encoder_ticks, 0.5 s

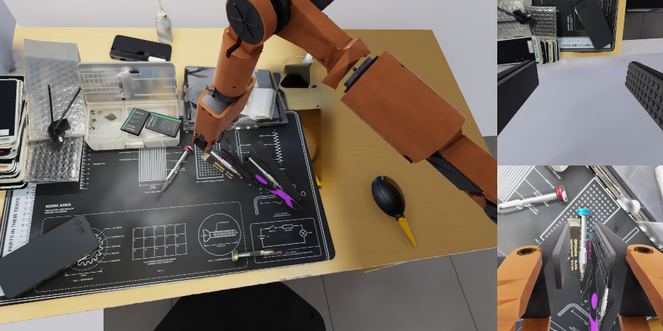R joints 151 -110 -131 -37 25 87 -5, 490 47 69, 13 7 -99, 71 -71 4, 21. L joints -133 -102 -113 116 -134 147 142, 382 391 339, -3 -1 -100, -100 2 3, 73. Camera 200 88 608, 40 -17 -90, -13 -98 13
3763,792,558,1624,2330,3041,1996,21,540,893,764,3366,529,3721,3662,73

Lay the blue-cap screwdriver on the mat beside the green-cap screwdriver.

3763,780,548,1684,2324,2989,1996,23,540,893,764,3366,529,3721,3662,73
